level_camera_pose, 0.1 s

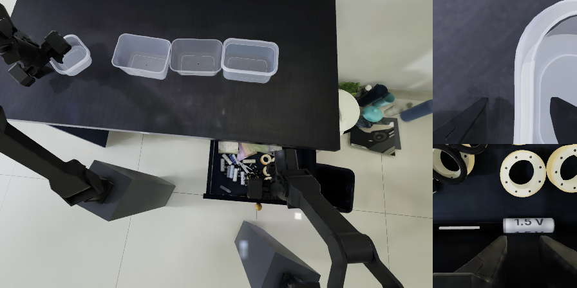R 189 739 4, 0 100 -2, 100 0 -8, 19. L -539 647 416, -10 95 31, 74 -14 66, 37. Camera 675, 0 98 22, 100 0 0
R547685251500600498600500492019 L365662354490595531574486566037

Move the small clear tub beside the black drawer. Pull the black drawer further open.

R547685248500600498600499492019 L365662354490594531573486567000
